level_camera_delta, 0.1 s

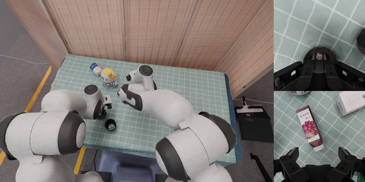R 7 904 479, -15 98 13, 88 8 47, 85. L -221 1013 385, 0 100 0, 27 0 -96, 13. Camera 1041, 2 88 48, 100 -2 0

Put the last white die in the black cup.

R500500500500500500501 L500490500500500500487
